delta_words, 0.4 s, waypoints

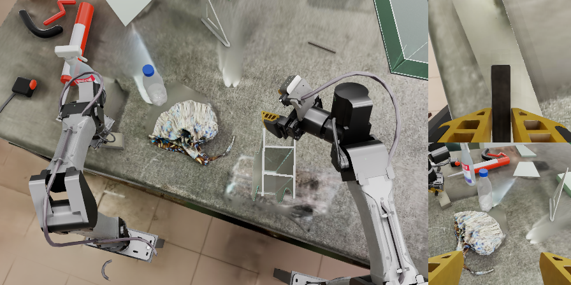R 136 693 305, -70 43 57, 61 -5 79, 60. L -359 977 320, -27 96 7, 43 5 90, 14. Camera 1051, 0 96 30, 100 0 0

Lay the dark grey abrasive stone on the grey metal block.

R left 1 near 1 tipaway 0 open 1 L left 20 down 16 away 10 tipaway 3 ccw 18 tipleft 3 close 14
